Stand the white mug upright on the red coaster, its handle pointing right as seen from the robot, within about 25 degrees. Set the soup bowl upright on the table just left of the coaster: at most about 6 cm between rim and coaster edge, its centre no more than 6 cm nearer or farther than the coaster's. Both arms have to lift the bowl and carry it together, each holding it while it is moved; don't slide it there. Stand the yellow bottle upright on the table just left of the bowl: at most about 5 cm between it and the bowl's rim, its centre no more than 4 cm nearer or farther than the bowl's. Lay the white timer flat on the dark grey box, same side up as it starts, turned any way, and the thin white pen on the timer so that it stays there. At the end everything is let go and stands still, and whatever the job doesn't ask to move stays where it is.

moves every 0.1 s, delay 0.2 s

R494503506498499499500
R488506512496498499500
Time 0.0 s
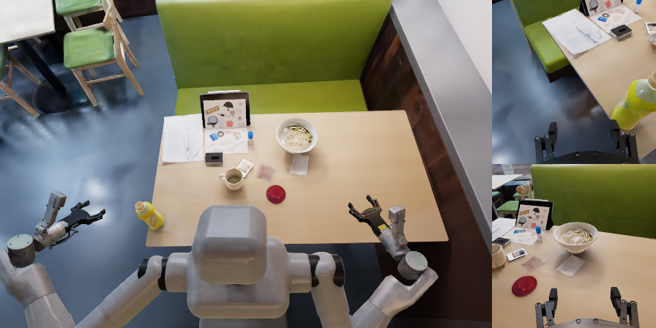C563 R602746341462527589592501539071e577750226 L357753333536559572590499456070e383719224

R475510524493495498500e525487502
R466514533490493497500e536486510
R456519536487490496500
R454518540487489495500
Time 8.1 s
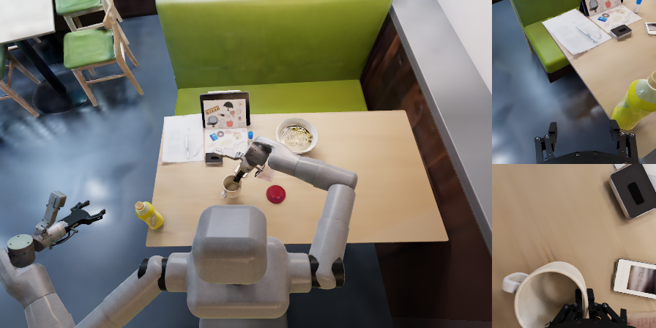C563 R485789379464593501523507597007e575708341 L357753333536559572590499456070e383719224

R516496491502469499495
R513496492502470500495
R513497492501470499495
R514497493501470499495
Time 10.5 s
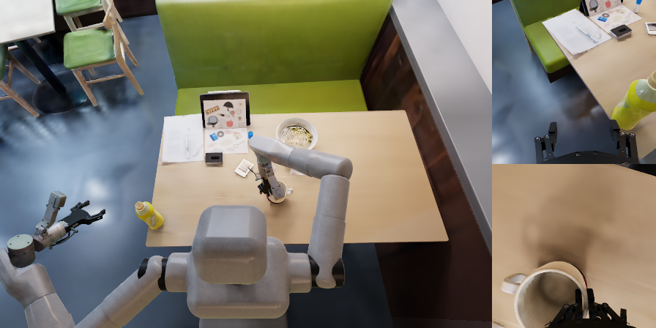C563 R524797364517594469408505462007e565695344 L357753333536559572590499456070e383719224

R501500502
R501500502
R501500502
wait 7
R501499501500500499525
R501499501500500499525
R499500500500500500518
hold
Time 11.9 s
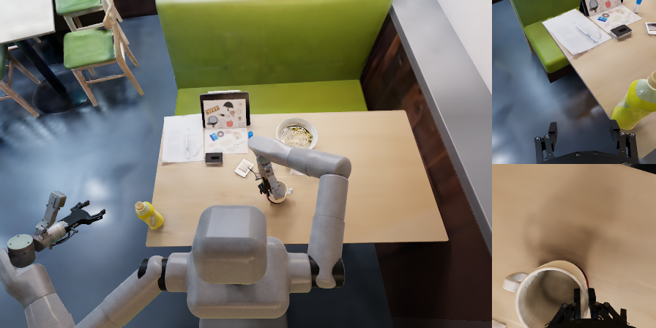C563 R524797365518594470408506462027e564694344 L357753333536559572590499456070e383719224

hold
hold
R498492502 L502496508502497498500
R496483505 L504493516503494497500
R498471513501505500500 L508486530506489494500
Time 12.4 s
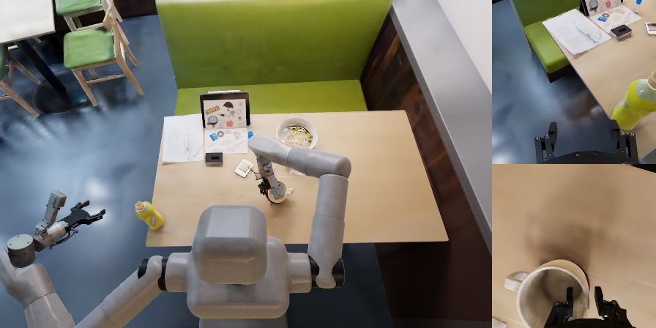C563 R524796364518593469408505462029e564692344 L357752334535558573591498458070e383720224

R500463517501510500500 L510481541508484492500
R513472520502524499500 L513479545509483491500
R523484519503537499500 L514477547509483490500
R531491518502542499500 L514476548510483491500
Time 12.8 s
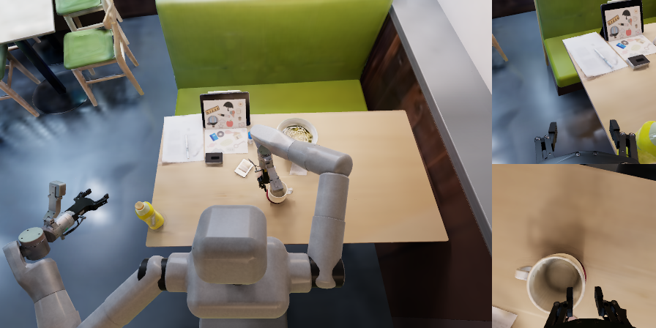C563 R524784369508594466401504488029e566685342 L360744352520546586598489483070e383729228

R531491517501542500500 L515475549510484491500e499540529
R531492517499542500500e543506488 L517475549510484491500e498539536
R532493518498542501500e545512486 L517472550511484491500
R530497519497542504500 L520475549510484491500
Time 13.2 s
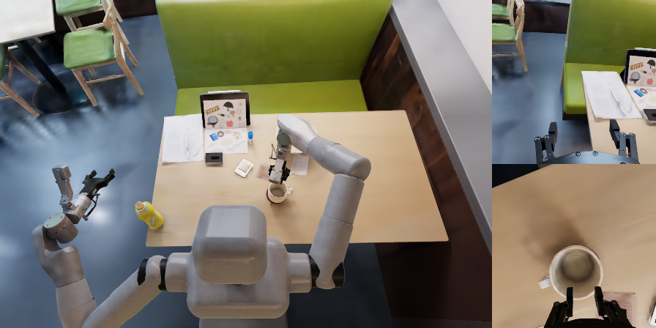C563 R536781377488594468413505548029e578683337 L364736371500533594597476509070e382741239

R533499521495542503500 L521477549509484490500
R534501524494542503500 L529483548505485489500
R536504525493541504500e527523488 L533488547502485489500
R537505525492541505500e525526488 L541495542498488489500
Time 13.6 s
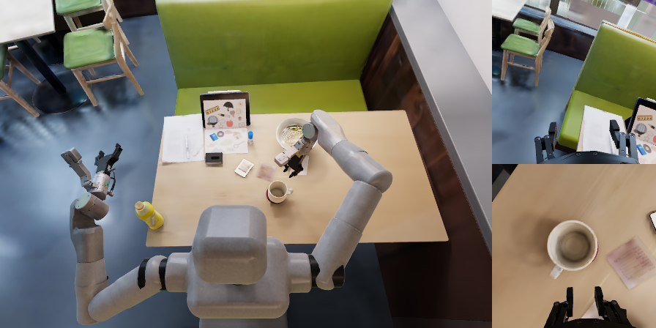C563 R546779385467591475450505586029e589688333 L370730388481526595587460529070e378744255

R535506525491542506500 L545501537494490489500
R536505526492542506500 L545507529490492490500e492475567
R535503527493541506500 L547512524488493490500e512502571
R535500526494541507500 L552515519487496489500e523514567
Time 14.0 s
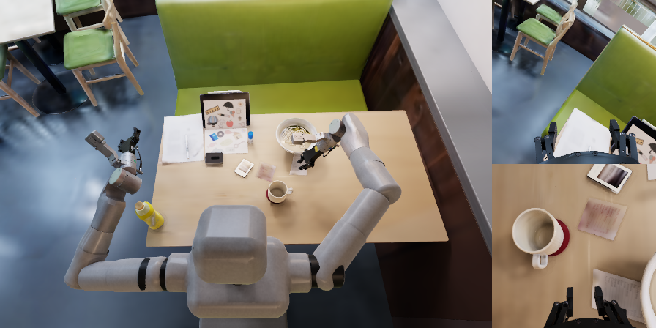C563 R562780398447584494515517597029e599695327 L388734402469542585571451550070e373736282

R533499527495541508500 L557517517487500488500
R533497526495540509500e522514479 L550520512487502491500
R531495525495540510500e522515477 L540521507487502495500e497448530
R529493525497541512500 L540522505488505497500
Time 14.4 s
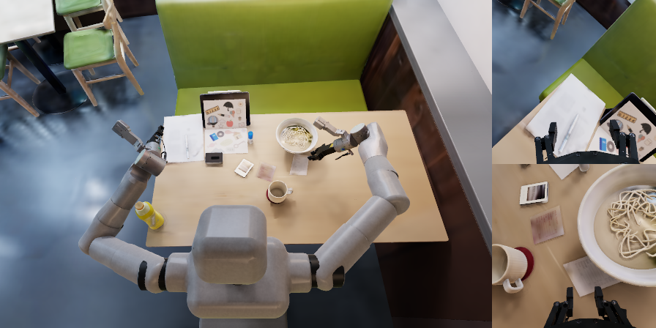C563 R573779408442579519560526576029e605699321 L408743407477561576564451559070e377731300

R528493524497540511500 L542522505490508498500
R526492521498536510500 L547526504491512499500
R522491519499533509500 L547527502491514501500
R516495512499524507500 L547529500493516503500
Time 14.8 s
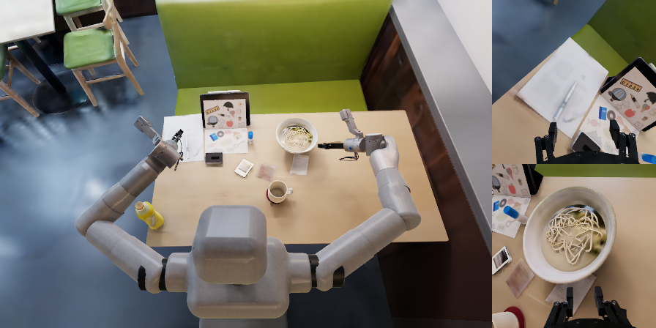C563 R586774422452570553588542524029e612703312 L428755408488574566571460558070e380723311

R509497506499515505500e505508491 L547529499494519505500
R505500503499507502500e503507495 L547531496495522507500
R501502499 L546531495497524508500
R500503498 L546532494498526508500
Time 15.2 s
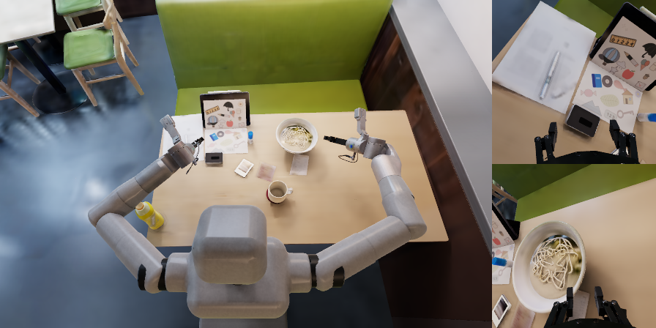C563 R590772425459568561588547506029e615705308 L447766407500578562588471537070e386725317

L545532494498527508500
L545532493498527509500
L545532493498527509500
L546531493498527509500
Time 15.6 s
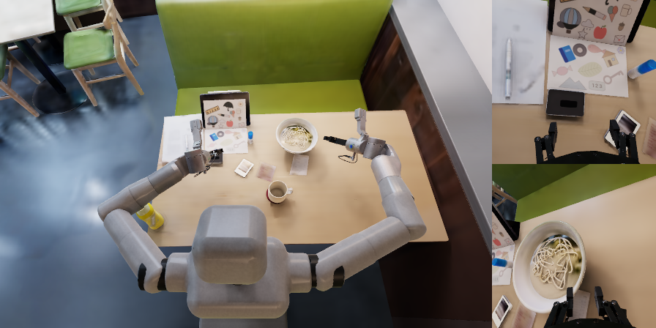C563 R590772424459568561588547506029e615705308 L463778405512580559598482504070e391728321

L545530494499527509500
L544529494499527509500
L542529494498525509500
L532521496499519506500e524507512
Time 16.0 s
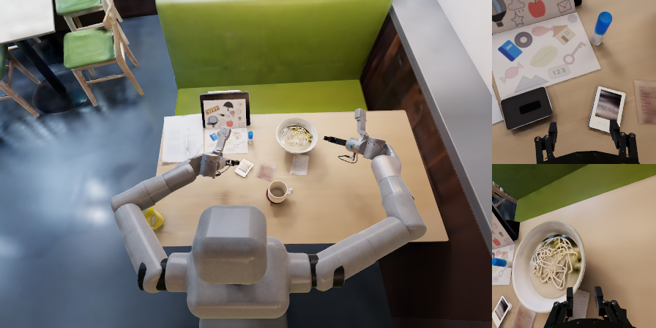C563 R590772424459568561588547506029e615705308 L482790402524583550593494465070e399730327

L522514497500513504500e517507507
L510508498499505502500
L504503498
hold
